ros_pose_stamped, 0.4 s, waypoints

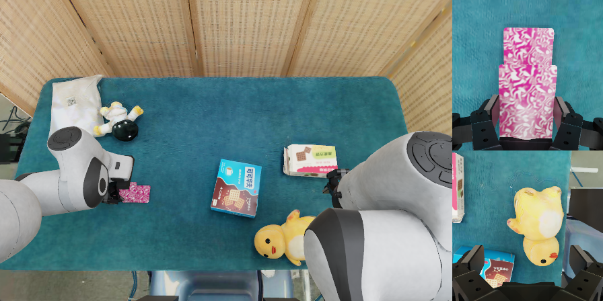R 327 -247 301, -2 -3 -100, -100 -3 2, 85. L 428 319 50, -10 -1 -99, -99 -1 10, 53. Camera 240 -20 876, 37 1 -93, 2 -100 0
right_pose: {position: {x: 0.3270, y: -0.2466, z: 0.3013}, orientation: {x: 0.719, y: -0.695, z: 0.001, w: 0.016}}
right_gripper: {position: 0.0850}
left_pose: {position: {x: 0.4279, y: 0.3194, z: 0.0503}, orientation: {x: 0.708, y: -0.704, z: -0.034, w: 0.039}}
left_gripper: {position: 0.0526}

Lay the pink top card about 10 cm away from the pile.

left_pose: {position: {x: 0.4236, y: 0.3735, z: 0.0536}, orientation: {x: 0.708, y: -0.704, z: -0.031, w: 0.032}}
left_gripper: {position: 0.0522}
